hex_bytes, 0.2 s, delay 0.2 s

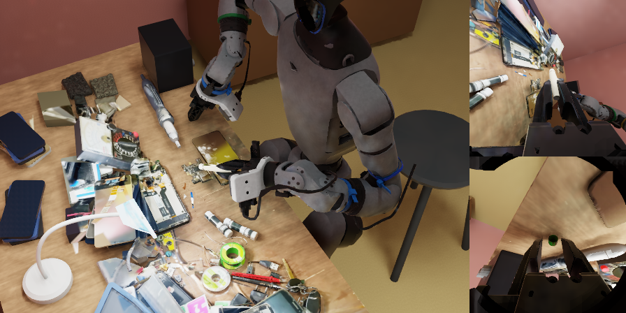R -91 970 1000, -39 91 14, -35 0 -94, 31. L -21 851 722, -85 34 40, -10 -85 51, 8. Camera 983, 0 75 66, 100 -1 0

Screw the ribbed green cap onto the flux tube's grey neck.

7CA7FB7A980E92D7FD9C3800800800800800800FFF
